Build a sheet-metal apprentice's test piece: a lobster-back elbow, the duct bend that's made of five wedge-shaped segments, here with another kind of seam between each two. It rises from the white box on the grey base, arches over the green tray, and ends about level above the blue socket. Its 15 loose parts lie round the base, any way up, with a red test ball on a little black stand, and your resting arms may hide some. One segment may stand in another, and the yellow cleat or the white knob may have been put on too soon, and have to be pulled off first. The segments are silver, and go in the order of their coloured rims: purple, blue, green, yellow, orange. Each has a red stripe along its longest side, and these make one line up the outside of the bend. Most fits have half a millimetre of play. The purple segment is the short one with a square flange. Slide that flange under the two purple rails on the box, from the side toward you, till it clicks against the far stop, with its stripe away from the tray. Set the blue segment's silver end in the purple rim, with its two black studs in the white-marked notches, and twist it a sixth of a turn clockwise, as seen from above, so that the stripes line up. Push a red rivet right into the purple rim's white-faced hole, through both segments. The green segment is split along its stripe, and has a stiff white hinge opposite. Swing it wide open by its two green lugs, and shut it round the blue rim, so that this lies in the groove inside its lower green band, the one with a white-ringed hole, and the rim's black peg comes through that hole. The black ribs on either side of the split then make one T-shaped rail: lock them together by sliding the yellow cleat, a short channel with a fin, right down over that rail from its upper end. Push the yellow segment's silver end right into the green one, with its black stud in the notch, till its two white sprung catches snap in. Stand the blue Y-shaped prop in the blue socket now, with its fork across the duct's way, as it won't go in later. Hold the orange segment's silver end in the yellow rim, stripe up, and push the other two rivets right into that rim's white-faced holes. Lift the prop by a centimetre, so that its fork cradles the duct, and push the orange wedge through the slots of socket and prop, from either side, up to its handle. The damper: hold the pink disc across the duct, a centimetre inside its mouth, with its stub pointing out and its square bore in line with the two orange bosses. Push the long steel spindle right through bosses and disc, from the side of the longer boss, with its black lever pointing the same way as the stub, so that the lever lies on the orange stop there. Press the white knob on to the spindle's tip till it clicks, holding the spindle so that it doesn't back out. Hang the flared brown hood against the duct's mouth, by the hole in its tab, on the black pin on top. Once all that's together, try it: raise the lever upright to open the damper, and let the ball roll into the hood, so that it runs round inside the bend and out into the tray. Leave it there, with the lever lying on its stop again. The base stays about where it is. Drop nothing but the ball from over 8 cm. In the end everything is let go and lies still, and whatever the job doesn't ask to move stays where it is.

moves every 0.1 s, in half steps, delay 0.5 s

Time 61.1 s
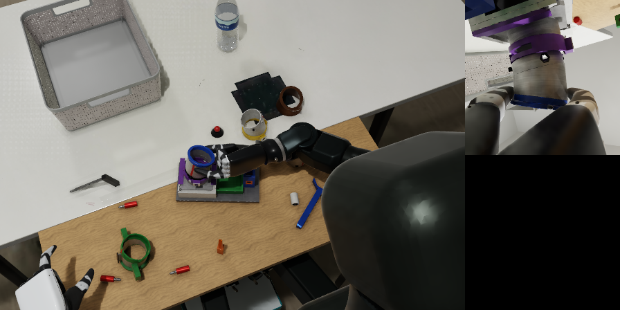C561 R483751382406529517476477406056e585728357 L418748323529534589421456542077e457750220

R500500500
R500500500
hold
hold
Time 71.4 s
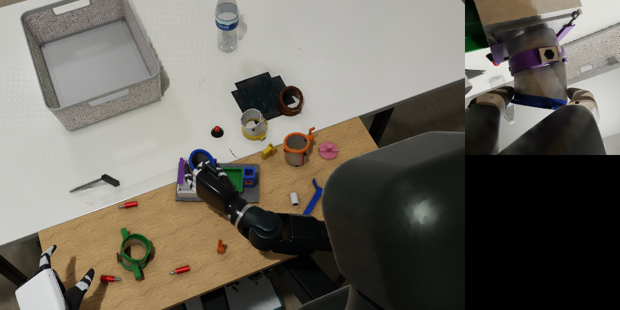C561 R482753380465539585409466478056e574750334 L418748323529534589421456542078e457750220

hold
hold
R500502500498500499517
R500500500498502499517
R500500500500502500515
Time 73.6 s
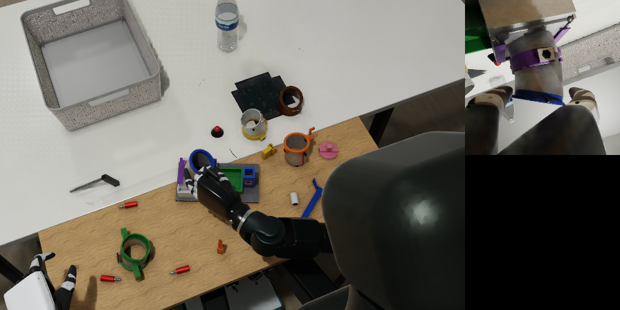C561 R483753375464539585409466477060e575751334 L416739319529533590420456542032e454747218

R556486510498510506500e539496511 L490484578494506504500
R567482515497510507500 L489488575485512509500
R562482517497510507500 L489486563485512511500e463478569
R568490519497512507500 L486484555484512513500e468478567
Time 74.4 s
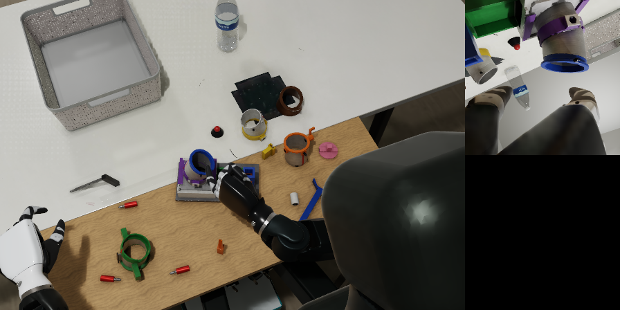C561 R498745375468537587410460484060e586750337 L410732343532544584425458551029e441744242

R583496519497512507500e561510473 L495494554481514514500
R582496521497514507500e559512468 L496494552481514514500e480464563
R582502516495514507500 L495496550481512516500e485464563
R578502515495512507500 L498494551483512515500
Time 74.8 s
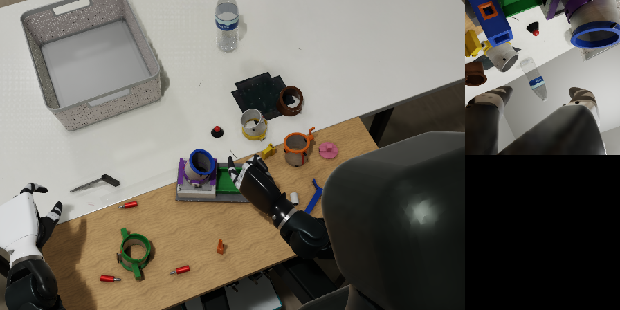C561 R509743378472537588411455491060e594751336 L409732352535554576431460560029e435739252

R579498517496512509500 L503498551482512517500
R581498518496512509500e558504465 L502500548482510517500
R580502516497512507500e555504460 L503500545482510517500
R582508512495512507500 L507502542482510517500
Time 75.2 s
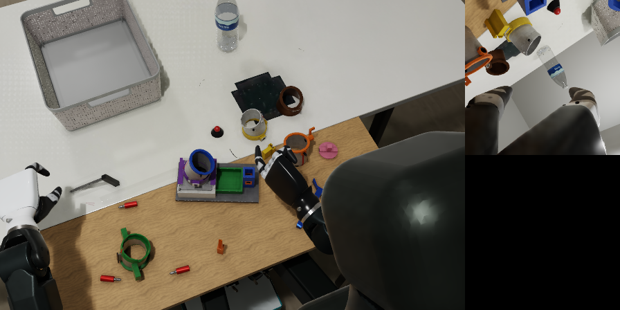C561 R526741382478538590414448501060e606752332 L407733362535569563442464573029e430731264

R580508511495512507500 L509504541482510517500
R580502516497512507500 L510506539482510517500
R580504516497512507500 L515508537482510517500
R582504516497512507500 L517510533482510518500
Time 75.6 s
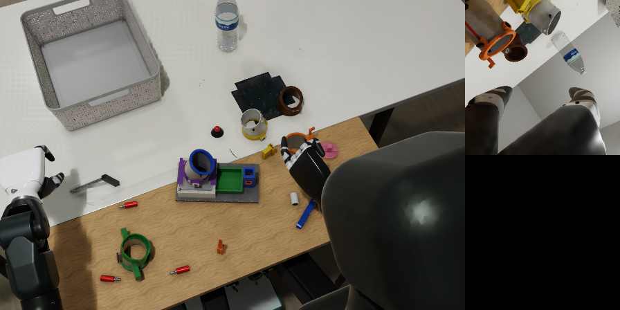C561 R538738385482537591418443507061e614752328 L408734369532579553450467580029e428725273

R580504516497512507500e547494459 L518510531483510519500
R580506516497512507500e541498452 L519512527483508519500
R580512511494512508500 L523516522483508519500e507474531
R578516510494512508500 L526518521483508519500e508476529
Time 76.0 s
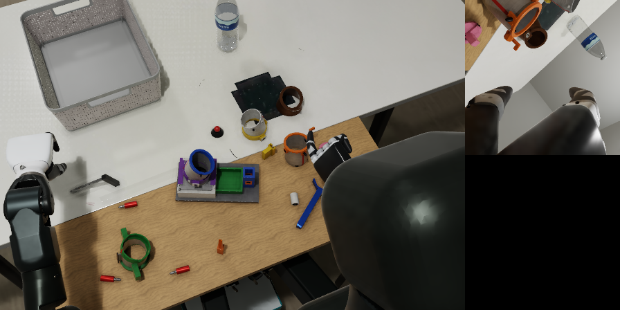C561 R552739388487538592423438515061e624751323 L408736376525588540458472586029e428719282

R581510514497514507500e532496455 L522518515485506522500
R580512516495514507500e524502447 L525518512485506522500
R577518512494512508500 L530524510485506522500
R573522511494512508500 L534524507486506523500
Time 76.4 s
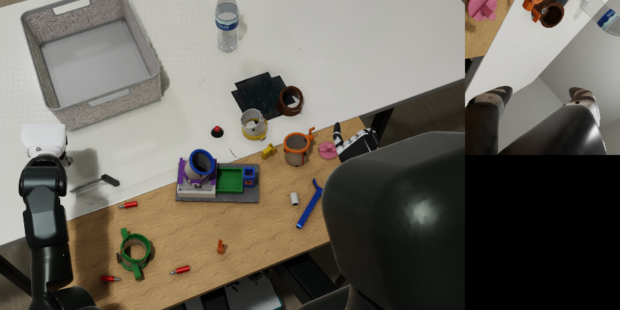C561 R567738392491538592429433521061e633749317 L411739381515595528466478592029e430715289

R579520513495514507500e513504453 L538526503486506523500
R580514516495512507500e503510451 L539528499487506521500
R577522512494512508500 L544532494486504523500
R574528509494512510500 L548538489488504523500
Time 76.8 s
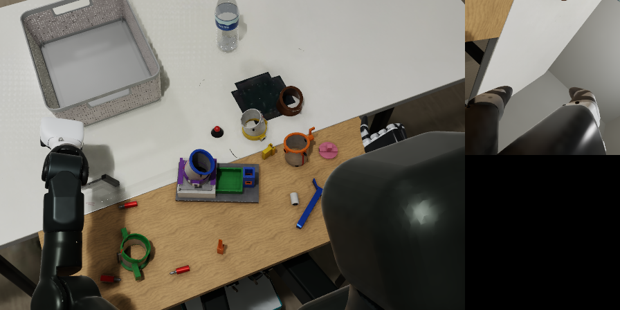C561 R581738395496539592436428527061e639748309 L415743383502599517473484595029e432713294

R575524511494514508500 L550540488489504521500
R576520514497514507500e490514468 L553546476486502523500
R576520516497512507500e481520468 L557548472488502523500
R571530512495512513500 L562550471489504521500
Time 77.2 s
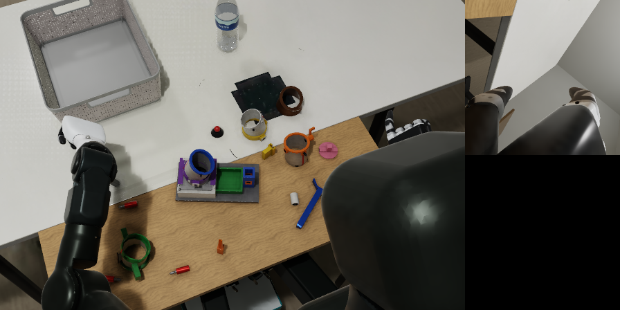C561 R596739398501540592442425533061e641748302 L420748383486599508477489597029e435715297

R565540509493512512500 L562554465491504522500
R569536511494512508500 L559554462491502522500
R565532511497510507500e484514487 L555552462491502518500
R546522508498508504500e476518490 L538538475494502510500
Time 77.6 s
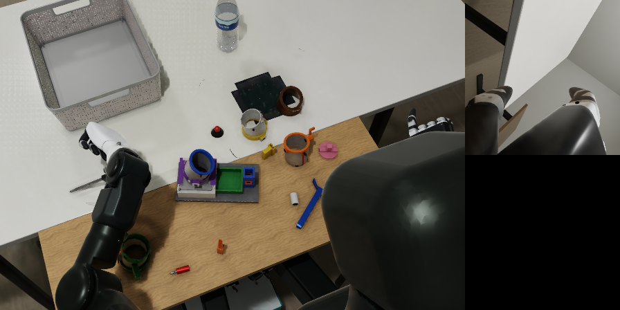C561 R612741402506541591451422539061e643748297 L430754380467594500480493598029e440720298

R517518501498504506500 L528532479497500507500
R496512498 L520530478e524538484
L518532477e526542478
L520534478496500498500
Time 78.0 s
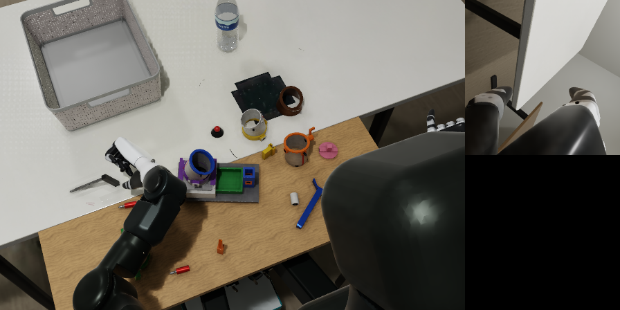C561 R624747405510544589458420544061e641749294 L439763374452588495481495598029e445727298

Re486510498 L515528480
Re486510498 L511520485497500501500
L508516486e521528485
L510516487498500504500e524530484
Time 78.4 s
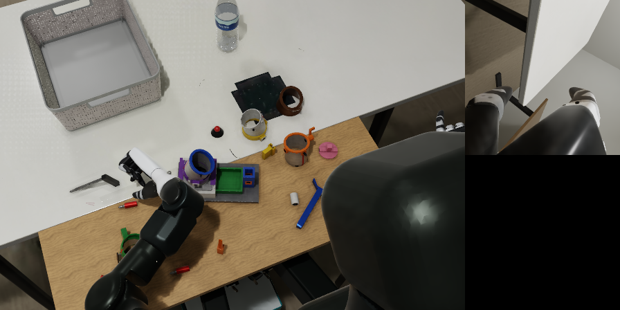C561 R627750405511545589461420546061e639751293 L443766371448585495482494598029e448731297

L515522485
L512518487
L505510493
L502504496e510510496
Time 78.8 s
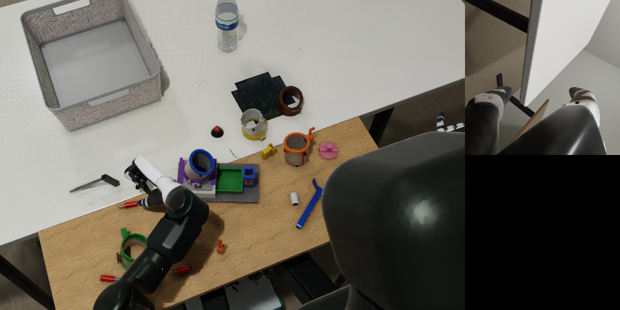C561 R627750404510546588461420546061e638752292 L444770368447585495482495598029e451736294

Le510510496
L502506496
L502504496
hold
